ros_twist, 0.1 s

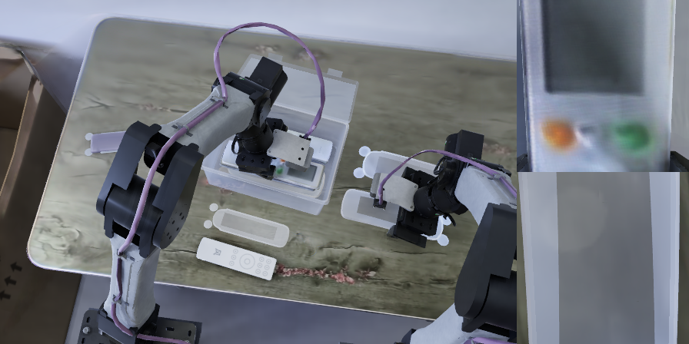R 292 -218 21, 5 32 -95, 99 -15 0, 86. L 353 36 50, -6 -30 -95, -99 16 1, 52. Camera -13 15 949, 36 5 -93, 13 -99 0

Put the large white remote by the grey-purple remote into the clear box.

right_twist: {linear: {x: 0.003, y: -0.002, z: 0.008}, angular: {x: -0.01, y: 0.01, z: 0.01}}
right_gripper: {position: 0.086}
left_twist: {linear: {x: 0.000, y: 0.000, z: 0.000}, angular: {x: 0.00, y: 0.00, z: 0.00}}
left_gripper: {position: 0.037}
